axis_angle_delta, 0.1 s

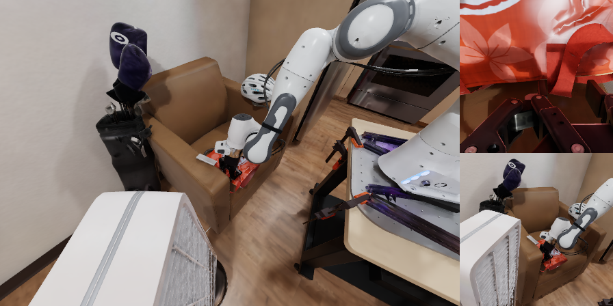R 599 189 -149, 7 27 -96, -95 30 2, 45. Camera 390 549 534, 31 -57 -76, -88 -47 0

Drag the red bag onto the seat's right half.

position: 0.4 0.0 -0.5; rotation: -0.68 -0.74 -0.02 0.4; gripper: 4.5
